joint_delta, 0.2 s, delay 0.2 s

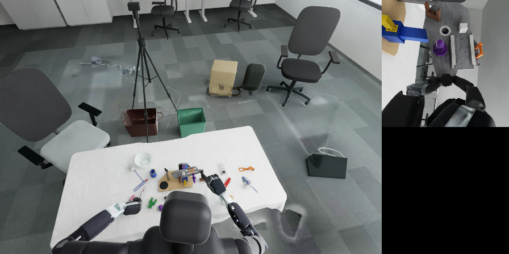R joints -21 -36 23 -97 70 -4 -35, 393 -121 170, 81 58 -3, -4 11 99, 18, tips 17 21 127, 21 70 146, 6 38 86, -11 34 83, -29 33 81. L joints -19 59 -43 -101 -132 -18 23, 299 273 42, 67 -13 -73, -31 -95 -10, 11, tips -34 17 128, -32 63 143, -11 34 84, 6 36 82, 22 39 80. Camera -67 -34 1186, 63 -3 -78, -5 -100 0

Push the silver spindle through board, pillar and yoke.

R500500500500500500500482t500499500i500499500 L565511541404629579531489i500501500
